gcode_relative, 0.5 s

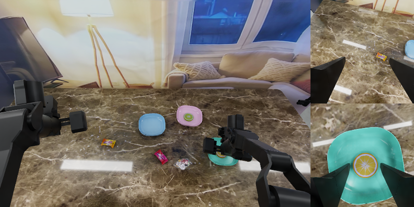R 368 -295 21, 32 -8 -94, -21 -98 1, 61. L 327 311 251, 56 16 -81, 26 -97 -1, 86. Camera -2 1 722, 69 0 -73, 1 -100 1

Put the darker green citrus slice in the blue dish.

T1 G91 G1 X0.7 Y-0.7 Z18.2 A-0.1 B0.0 C-0.1 S57.3
